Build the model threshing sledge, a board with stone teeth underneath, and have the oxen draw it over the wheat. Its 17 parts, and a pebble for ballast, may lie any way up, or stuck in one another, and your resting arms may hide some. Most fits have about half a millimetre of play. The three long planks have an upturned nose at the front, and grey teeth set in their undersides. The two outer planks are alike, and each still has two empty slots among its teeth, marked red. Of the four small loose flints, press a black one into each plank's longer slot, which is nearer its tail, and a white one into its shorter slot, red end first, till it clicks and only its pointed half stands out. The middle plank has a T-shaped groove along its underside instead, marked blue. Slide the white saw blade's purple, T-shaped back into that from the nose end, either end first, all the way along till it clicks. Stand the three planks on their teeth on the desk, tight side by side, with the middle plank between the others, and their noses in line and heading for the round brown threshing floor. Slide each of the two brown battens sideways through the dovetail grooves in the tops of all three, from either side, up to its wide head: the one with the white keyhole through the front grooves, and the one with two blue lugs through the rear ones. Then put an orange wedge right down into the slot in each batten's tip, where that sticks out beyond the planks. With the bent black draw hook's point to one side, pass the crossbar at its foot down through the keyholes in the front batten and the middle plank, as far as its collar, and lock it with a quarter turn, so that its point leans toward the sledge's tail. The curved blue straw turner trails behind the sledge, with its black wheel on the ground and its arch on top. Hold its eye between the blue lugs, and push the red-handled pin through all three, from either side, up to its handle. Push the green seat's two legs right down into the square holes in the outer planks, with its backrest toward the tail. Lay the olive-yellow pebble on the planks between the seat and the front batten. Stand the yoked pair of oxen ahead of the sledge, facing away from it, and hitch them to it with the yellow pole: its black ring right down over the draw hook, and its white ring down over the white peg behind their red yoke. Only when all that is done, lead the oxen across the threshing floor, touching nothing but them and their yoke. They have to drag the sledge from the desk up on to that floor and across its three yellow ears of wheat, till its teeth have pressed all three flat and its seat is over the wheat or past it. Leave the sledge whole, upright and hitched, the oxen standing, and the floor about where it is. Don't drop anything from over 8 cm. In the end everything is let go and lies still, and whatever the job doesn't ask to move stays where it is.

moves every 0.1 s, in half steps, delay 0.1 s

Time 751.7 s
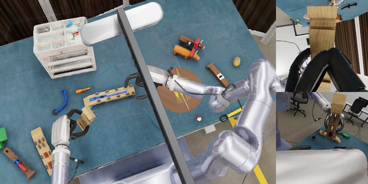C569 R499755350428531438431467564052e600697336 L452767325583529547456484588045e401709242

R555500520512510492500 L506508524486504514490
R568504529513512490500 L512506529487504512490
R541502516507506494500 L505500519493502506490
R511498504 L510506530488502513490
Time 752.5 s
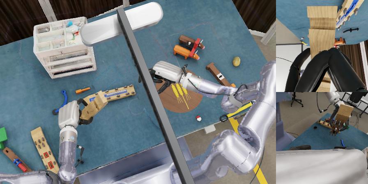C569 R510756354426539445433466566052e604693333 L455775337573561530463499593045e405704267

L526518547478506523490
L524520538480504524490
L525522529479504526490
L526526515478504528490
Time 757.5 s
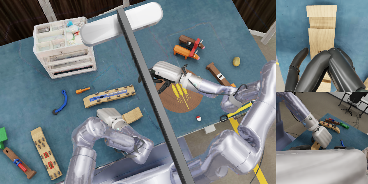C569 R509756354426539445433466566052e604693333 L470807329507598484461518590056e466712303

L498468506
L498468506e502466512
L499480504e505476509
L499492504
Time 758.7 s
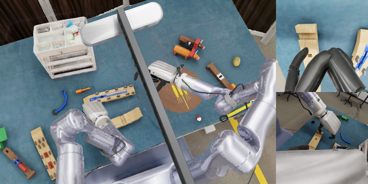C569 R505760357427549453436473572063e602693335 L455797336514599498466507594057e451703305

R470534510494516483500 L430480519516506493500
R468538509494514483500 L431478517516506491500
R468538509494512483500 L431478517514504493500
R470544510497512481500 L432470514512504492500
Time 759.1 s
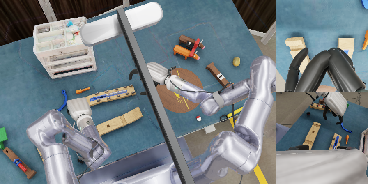C569 R499768360430559459440483578063e594696339 L442792340521598508470498595057e437697302

R471552508499512480500 L434464508512504492500
R471556501497512480500 L435462506511504494500
R473556504497512480500 L439456501509504493500
R474558507497510480500 L441450496507502492500
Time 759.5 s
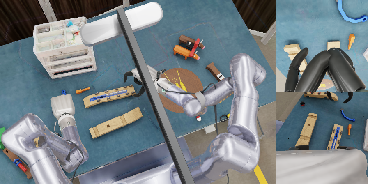C569 R493779362437569465445492583063e581700344 L430785341528595515473493596057e425689296

R474558505500510478500 L445448493507502492500
R476552506502512479500 L447450483509504495500
R478546506501514481500 L447452472509506495500
R479542509502516484500 L448456468509506495500e451460435
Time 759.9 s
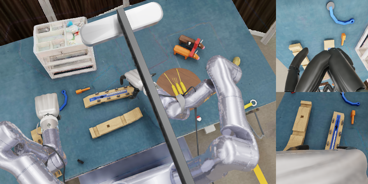C569 R489791364447580472453499588063e564705345 L419774337534592520476488596057e414680285

R481536510504516484500 L452466457513506499500
R484532509504516484500 L458478444516508502500
R486528509505516487500 L464490438514508501500
R490518503503510493500 L474492462508504501500
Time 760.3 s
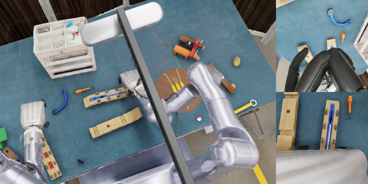C569 R486796367452585480462500592063e553709343 L412770328536590526482479596057e407679276

R493514501503508493500 L482496469508504501500
R495514507503508493500 L488496471510506502500
R493514501500508494500 L484502465508504501500
R495512502502506494500 L491500475506504500500
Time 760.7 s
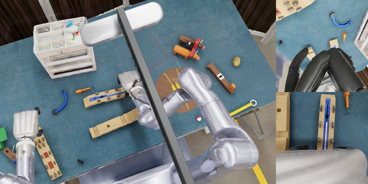C569 R485799368456588484467500594063e547712340 L409769322536588531485473595057e403682269

R495510502501506496500 L492500477504504501500
R497510501500504496500 L496500483504502500500
R497506501501504496500 L495500485504502500500
R496506499501504496500 L495500485504502500500
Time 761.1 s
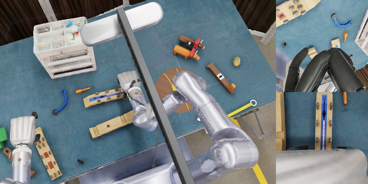C569 R484800368458590487470499595063e543714338 L407768318536587533487470594057e401685265

R496508499 L495500485504502501500
R497508501501504498500 L496502488
R498506499 L499502493
R497502497
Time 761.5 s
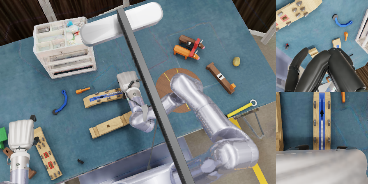C569 R484801368459590489472499596063e541715337 L406769316535587533488469594057e401686264

R500500500
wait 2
R494516498
R491526496
R487528490
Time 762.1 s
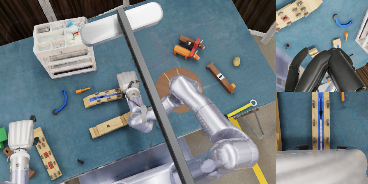C569 R483804369459591489473499596063e541716336 L406769316536587534488468594057e401686264

R490522494
R491514494
R493512495
R493514497
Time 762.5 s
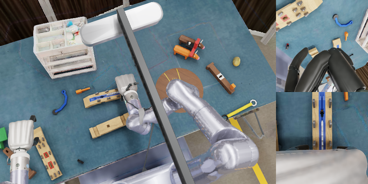C569 R481807368459591489473499596063e539720334 L406769316536587534488468594057e401686264

R493516495
R493512495
R495506496e490494498
R496502499e491492501
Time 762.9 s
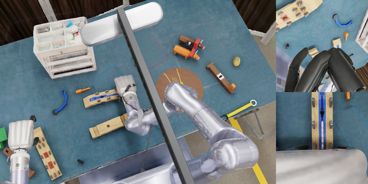C569 R480809367458590489473499596063e538721333 L406769316536587534488468594057e401686264

R499504497498498499483
R499502502500500500483
R502502501500500500483
R500504500500500500490
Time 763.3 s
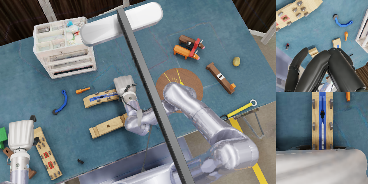C569 R480809368459590489472499596046e537720332 L406769316536587534488468594057e401686264

R501502498500500500460
R501502498500500500461
R501502498498500499461
R501500498498500499461e491490501
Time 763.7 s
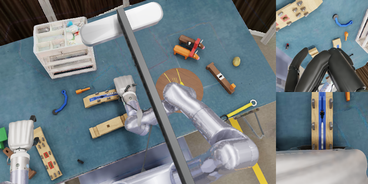C569 R480809368459590489472499596044e537720332 L406769316536587534488468594057e401686264

Re491492501
hold
hold
hold
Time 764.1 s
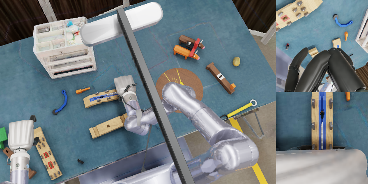C569 R480809368459590488472500596044e537717334 L406769316536587534488468594057e401686264

R501472498
R501444498499498502490
R506430507499500519490
R512434507494502530490
R519450506492502531490 L526492515503502486500
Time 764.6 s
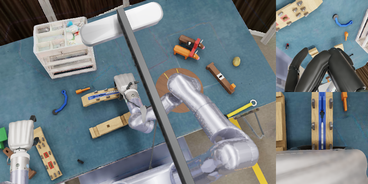C569 R481798366449585484471501596044e543712338 L406769316536587534488468594057e401686264

R517456507494500532490 L552484527502502473500
R512474503496500520490 L546486525502502479500
R510472502494500519490 L543484526501502481500
R510464497493500529490 L553484530500502472500
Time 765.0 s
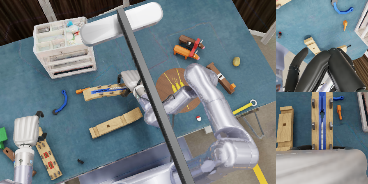C569 R483791365434572480472501596044e555709343 L416766321550579534483470594057e401684266

R511472504496500522490 L543484526502502479500
R513474501494500521490 L542486525501502481500
R510464497493500529490 L553484530500502472500
R512474503496500522490 L543486526500502478500
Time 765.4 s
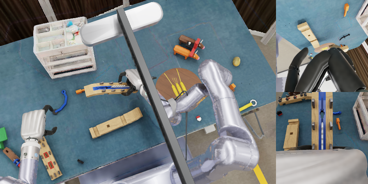C569 R486784365421557477472500596044e566708344 L427763327565568534479472594057e403682269

R511474500496498522490 L542486523500502478500
R510464496493498527490 L553484530502502473500
R513474501496500520490 L544486524501502481500
R511474500494500521490 L547488523500502478500
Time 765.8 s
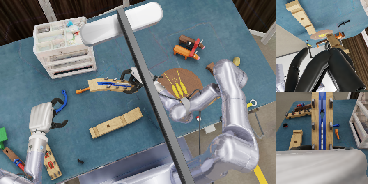C569 R488779365413543475472500596044e577709343 L435760332575556534476475594057e404682272

R510466496491500529490 L557484529500502472500
R511472500496500520490 L547488523502504479500
R511472500496500522490 L549488524500504478500
R510462497493500529490 L555486530500502472500
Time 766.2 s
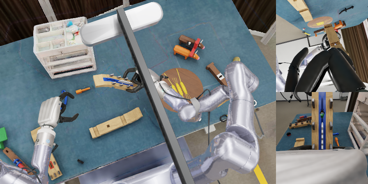C569 R490772364406522472472501596044e586710340 L446757338586539533473480594057e405683274

R511474500496500520490 L548488526502502479500e502514505
R510472502497500523490 L547490523500502478500e502516505
R511464500494500530490 L553486528500502472500
R511474500496500520490 L545490522502502479500
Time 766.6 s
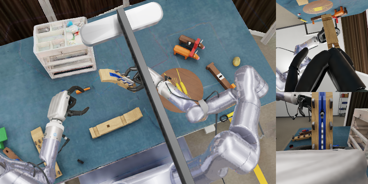C569 R492766364404505472472501596044e592712337 L455754343591525533471484594057e406685276

R509472499496498520490 L547490523500502478500
R511462500493500529490 L555486529500502472500
R511474500496500520490 L549488524500504478500
R510474497496500520490 L549490524500502478500
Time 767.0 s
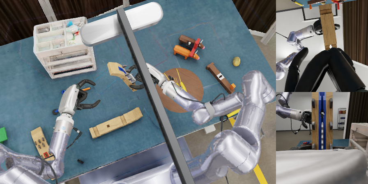C569 R495761363405489472472501596044e597714333 L465752347595509531470488595057e409690280

R510464497493500527490 L555484529500502472500
R509472499497500523490 L549488522501504477500
R509472499497500523490 L545490522502502479500
R510470497495500524490 L548488526501502477500
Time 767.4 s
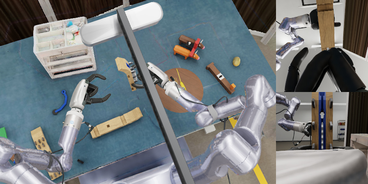C569 R496755363408470473471501596044e599716331 L474749353595492531468493595057e411694283

R510472497496500520490 L549488522500502478500
R505484498499500513490 L528496511500502489500
R500494500 L524496510500502489500
L523494512500500489500
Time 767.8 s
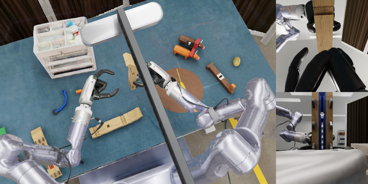C569 R497752362412462473471500596044e600718330 L481747356594481530469496595057e414699286

L526494510500502489500
L520496510499502491500
L516496509500500494500
L517496507500500494500
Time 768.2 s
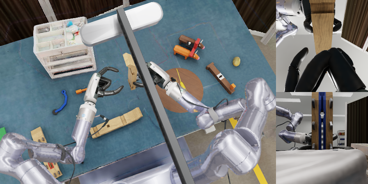C569 R497752362412461473471500596044e600718329 L485746358592475529469498595057e416701287

L515496506500502494500
L515496506500502494500
L515496506500500494500
L509498504
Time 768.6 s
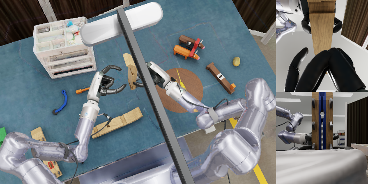C569 R497752362412461473471500596044e600719329 L487745359591471529469499595057e417702288

hold
hold
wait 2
L516496504
L526492506500502500500
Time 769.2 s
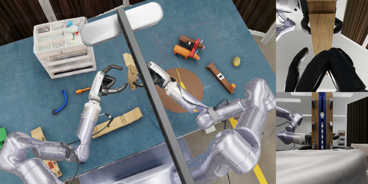C569 R497752362412461473471500596044e600719329 L488745360591471530469499595057e418703289

L526492504
L520494504
L518496503
L516496502
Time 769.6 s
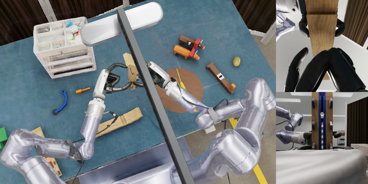C569 R497751362412461473471500596044e600719329 L493744361591470529470499595057e420703291

L514496501
L516494504
L514494503
L510498502500502500488
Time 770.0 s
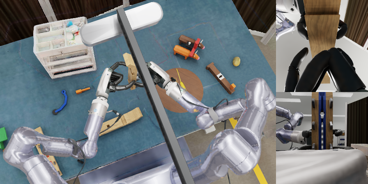C569 R497751362412461473471500596044e600719329 L495743362591470528470499595057e422703292

L504500500500502500488
L503500499500500500486
L503498499500500500490
L503500499500500500460
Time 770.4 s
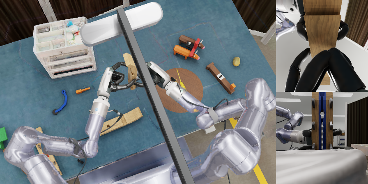C569 R497751362412461473471500596044e600719329 L496743362591470528470499595043e422703292

L501500498500500500461
L501500498500500500461
L501500498500500500461
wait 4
R500500500500500500514
R500500500500500500505
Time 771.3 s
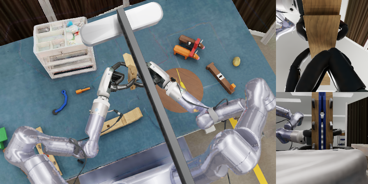C569 R497751362412461473471500596044e600719329 L496743362591470529470499595043e422704292

R502500501500500500515
R502500501500500500514
R500502500500500500508
hold
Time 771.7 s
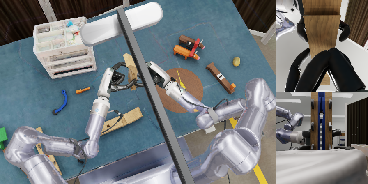C569 R497751362412461473471499596051e600719329 L496743362591470528470500595043e422704292

R516510504
R529514507
R533518509
R518512503
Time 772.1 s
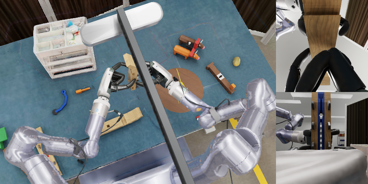C569 R502753364412460474472500596051e601718329 L496743362591470528470499595043e422704292

R513510501
R514510501
R516512502
R515510500
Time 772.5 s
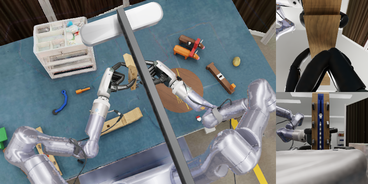C569 R504754365412460474471499596051e602718328 L496743362591470528470499595043e422704292

R514510501
R514510501
R513510501
R507506499
